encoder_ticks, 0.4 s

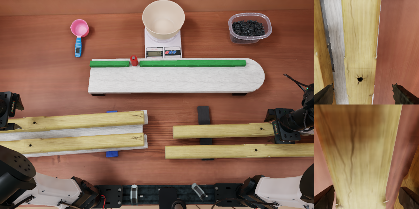R joints -32 94 53 -57 -8 57, 207 -355 50, -3 19 -98, -100 -1 3, 68. L joints 42 103 88 -77 2 -50, 240 464 149, 0 -4 -100, 100 5 0, 61. Camera 62 22 783, 32 1 -95, -1 -100 -2
1689,3117,2654,1397,1956,2691,68,2525,3217,3045,1173,2066,1477,61

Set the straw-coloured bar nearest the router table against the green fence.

1690,3120,2659,1398,1956,2687,68,2527,3207,3044,1175,2054,1473,62
